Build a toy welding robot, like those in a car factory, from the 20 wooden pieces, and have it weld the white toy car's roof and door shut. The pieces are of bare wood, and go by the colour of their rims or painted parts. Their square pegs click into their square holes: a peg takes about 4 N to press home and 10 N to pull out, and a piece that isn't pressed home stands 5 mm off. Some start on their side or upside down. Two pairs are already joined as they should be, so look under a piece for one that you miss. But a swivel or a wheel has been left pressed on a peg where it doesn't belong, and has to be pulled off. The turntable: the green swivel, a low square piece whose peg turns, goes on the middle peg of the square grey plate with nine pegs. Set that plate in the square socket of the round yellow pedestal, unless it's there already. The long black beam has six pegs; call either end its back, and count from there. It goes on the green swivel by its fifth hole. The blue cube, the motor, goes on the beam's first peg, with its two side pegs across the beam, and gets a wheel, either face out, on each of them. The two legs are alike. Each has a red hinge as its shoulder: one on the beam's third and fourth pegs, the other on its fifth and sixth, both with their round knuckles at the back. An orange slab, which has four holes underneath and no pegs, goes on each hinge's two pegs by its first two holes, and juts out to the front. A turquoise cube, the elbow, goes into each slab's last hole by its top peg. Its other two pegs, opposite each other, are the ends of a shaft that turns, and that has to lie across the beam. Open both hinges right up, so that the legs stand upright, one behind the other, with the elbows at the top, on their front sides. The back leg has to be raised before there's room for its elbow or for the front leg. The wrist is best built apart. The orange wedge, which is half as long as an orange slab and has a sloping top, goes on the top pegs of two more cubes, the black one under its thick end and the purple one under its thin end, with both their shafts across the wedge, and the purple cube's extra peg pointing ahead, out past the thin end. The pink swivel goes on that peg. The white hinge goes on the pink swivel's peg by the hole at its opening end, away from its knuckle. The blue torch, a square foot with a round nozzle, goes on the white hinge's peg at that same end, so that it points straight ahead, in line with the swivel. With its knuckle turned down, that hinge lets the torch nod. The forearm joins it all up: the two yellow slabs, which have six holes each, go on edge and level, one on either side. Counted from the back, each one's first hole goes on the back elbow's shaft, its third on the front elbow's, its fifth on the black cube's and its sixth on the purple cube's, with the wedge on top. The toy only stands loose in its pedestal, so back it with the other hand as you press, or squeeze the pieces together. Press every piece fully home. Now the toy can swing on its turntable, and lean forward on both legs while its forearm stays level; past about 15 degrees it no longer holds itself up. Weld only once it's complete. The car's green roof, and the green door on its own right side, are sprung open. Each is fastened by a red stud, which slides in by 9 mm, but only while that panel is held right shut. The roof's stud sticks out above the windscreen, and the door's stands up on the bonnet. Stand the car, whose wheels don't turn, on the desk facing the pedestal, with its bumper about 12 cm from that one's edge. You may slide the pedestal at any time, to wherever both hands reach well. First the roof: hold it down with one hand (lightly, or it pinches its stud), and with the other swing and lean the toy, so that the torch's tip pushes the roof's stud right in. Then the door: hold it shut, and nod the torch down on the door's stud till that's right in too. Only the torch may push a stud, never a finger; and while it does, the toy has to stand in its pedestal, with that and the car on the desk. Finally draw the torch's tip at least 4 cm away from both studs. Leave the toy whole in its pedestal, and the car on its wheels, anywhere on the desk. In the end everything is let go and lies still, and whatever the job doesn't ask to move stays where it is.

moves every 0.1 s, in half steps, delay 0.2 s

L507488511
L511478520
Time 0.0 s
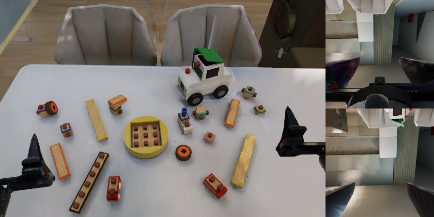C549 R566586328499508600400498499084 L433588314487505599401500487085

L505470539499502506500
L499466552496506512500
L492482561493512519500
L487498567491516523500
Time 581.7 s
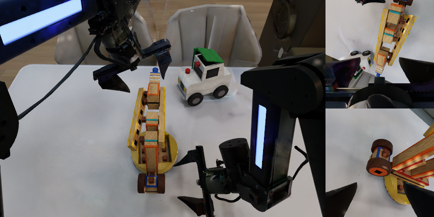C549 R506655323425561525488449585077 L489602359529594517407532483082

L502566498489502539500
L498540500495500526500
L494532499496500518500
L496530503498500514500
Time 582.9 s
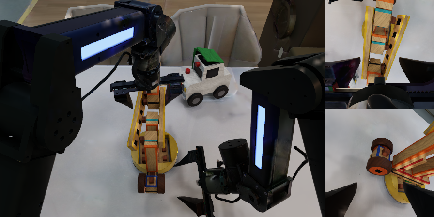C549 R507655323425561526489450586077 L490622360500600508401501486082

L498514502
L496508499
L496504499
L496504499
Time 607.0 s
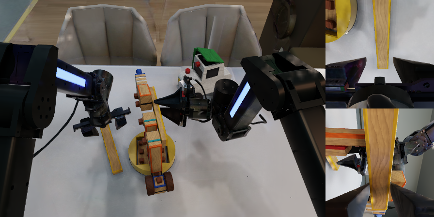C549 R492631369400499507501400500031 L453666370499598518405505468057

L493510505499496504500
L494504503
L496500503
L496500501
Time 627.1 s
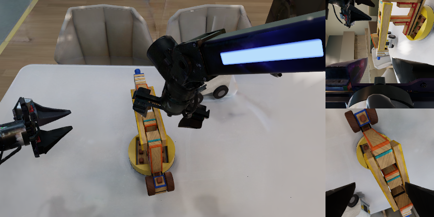C549 R498622348476595522405472516083 L442617346583523552482597487051

R515490478495518524500 L446488454487490518500
R504484488498512518500 L470498468490496513500
R504486486498512518500 L472498468490498513500
R511492479497514522500 L459492460488496515500
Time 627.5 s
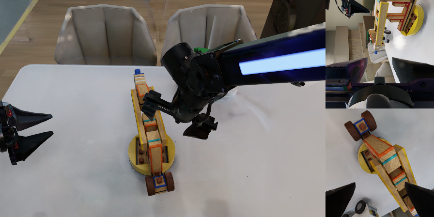C549 R502623344470593521411465527083 L434614340577530556476595482051

R518496474495516524500 L448488453486492516500
R518500474494520527500 L461492458488498513500
R518504472492524531500 L471496464491502509500
R518508470490526533500 L487500476493504505500
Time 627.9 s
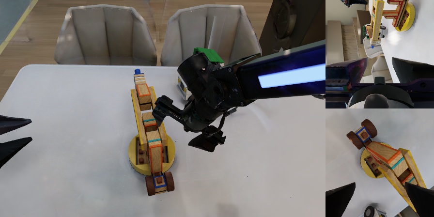C549 R506626339462590520418457538083 L425610334572537559471593477051

R516510472489526535500 L500506486494504503500
R516516472489524535495 L507508493494506503500
R514518474489524535495 L507508495494506503500
R509522475489524537500 L507508495494504503500
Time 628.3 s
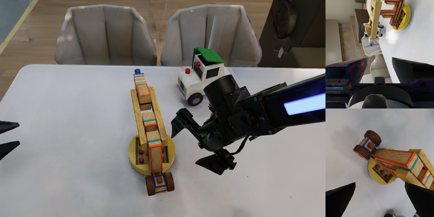C549 R512632332451585520435449556082 L421609331571539559470592476051

R505526476489522537500 L509508493494504503500
R501530480487520535500 L507506495
R494530485487520535500 L504502497
R483532492487520535500
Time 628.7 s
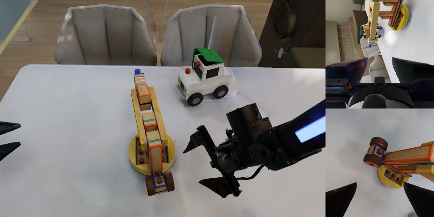C549 R516641325439577520456446572079 L422610331571541557468591475051

R476530497487518535500
R477512505495510526500
R472504510497506520500
R470504510498504516500
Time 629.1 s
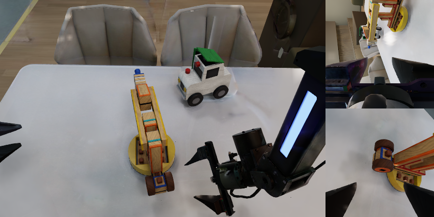C549 R515650321429568520476450583079 L422610330572541556468591474051

R471506506498502514500
R475502505500502512500
R479498505501500508500
R479496505503498506500
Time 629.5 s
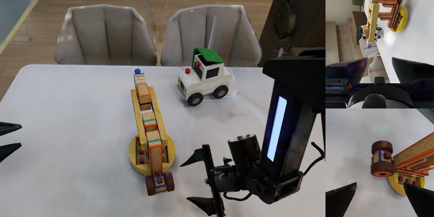C549 R511654322426563521483451586079 L422610330572541556468591474051

R481496508
R481498506
R483498506
R485496504
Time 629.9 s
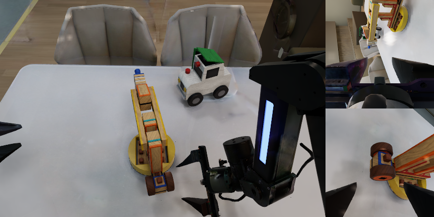C549 R509656323424562522485451586079 L422610330572541556468591474051

R490492503
R494490503
R494490501
R494490501
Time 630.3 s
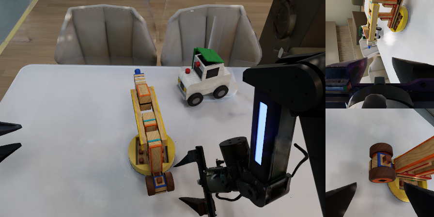C549 R507657323424561522485451586079 L422610330572541556468591474051

R496490501
R496492501
R496494499
R498496500
hold
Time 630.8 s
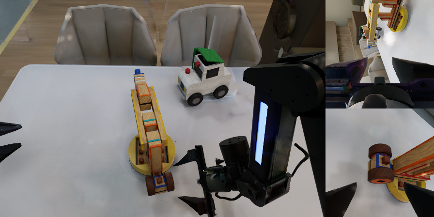C549 R507656323424561522485450585079 L422610330572541556468591474051

hold
hold
hold
R512490500 L507512505502500500500
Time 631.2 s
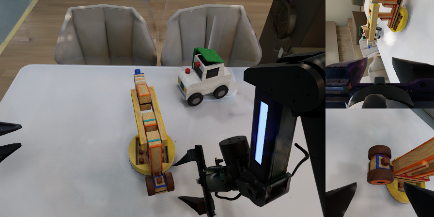C549 R507656323423561522485450585079 L422610330572541556468591474051

R524480499 L517524510504502501500
R529472512507496493500 L522532515513510506500
R529468524512492487500 L522534517523518507500
R526470534521488481500 L524538519531524510500
R525476536526486475500 L527542522535526511500
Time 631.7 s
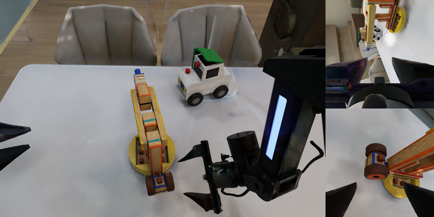C549 R511651325424561523483448584079 L425615332573541555465591479051

R525476542528484471500 L525540524539526513500
R524474550528484469500 L523538521539526513500
R524474550530484470500 L523538523539526513500
R522478547530484470500 L527542524539526511500
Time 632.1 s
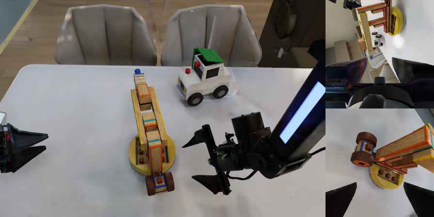C549 R515644333431567527468438572079 L431624334579537549457590503051

R521476551530484470500 L525542522539526511500
R521474555530484470500 L524540519537526511500
R521472557530486472500 L524540519537526511500
R519472557530486472500 L526540518535528511500
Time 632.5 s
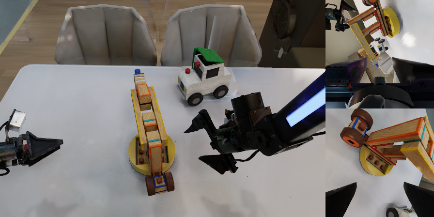C549 R518639343440572534450433555079 L435633338584533542452583530051

R519470557532484470500 L528542518535528511500
R519470557532484470500 L528542518535526511500
R518470559532484470500 L526544516533526510500
R518468563532486472500 L524544515533526510500
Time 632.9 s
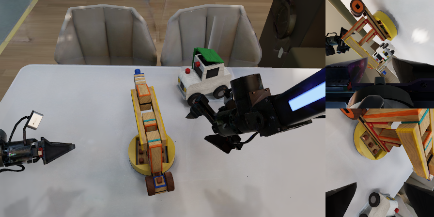C549 R521633353448575542435434537079 L440641342589532534454570555051

R516468563534486472500 L526546514533526512500
R516468559534486472500 L528550514531526512500
R516468561532484470500 L526548514531528512500
R515466567532484470500 L527546512531528512500
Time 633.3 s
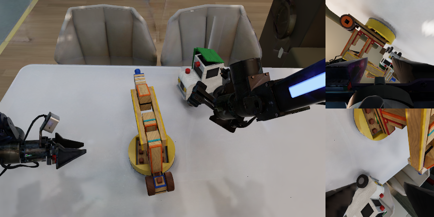C549 R523628363456573552421441517079 L445650345591533525460552576051

R516468565532486470500 L527546510531526510500
R514472558532486472500 L529546510531526510500
R516468563534486472500 L531548510529526512500
R515462569534484472500 L533546512529526512500
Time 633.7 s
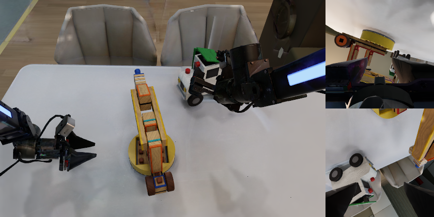C549 R526622374462569561411454498079 L449659348592536516472531591051

R513462566534484472500 L533544512531526512500
R512466562534484472500 L533542510531526512500
R512468562534486472500 L537536509523520509500
R512466560532488474500 L540530505515514506500
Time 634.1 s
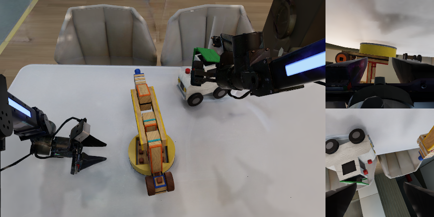C549 R528616385466562571406471481079 L455667351591541508487510599051

R508472545523492481500 L530520504508508503500
R507478537520492485500 L524512501
R505480535518492486500 L524508499
R505480535518492486500 L525504497
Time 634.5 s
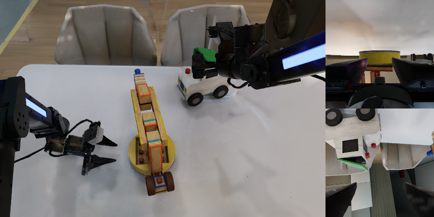C549 R530611393469555577405488470079 L462671353590544504496498600051

R502482527515494490500 L520500499
R503488523509498495500 L510500501
R503488521
R503488521
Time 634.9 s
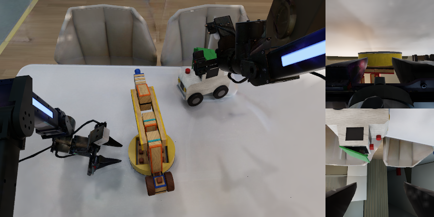C549 R531609397469551580406498465079 L465672353589545504496498600051

R502492518
R502494518
R502494516
R501496510
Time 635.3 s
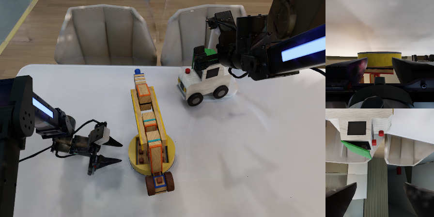C549 R532607400470550581406499466079 L465672353589545504496499600051

R497498506
R497500506
R497498506
R497498506
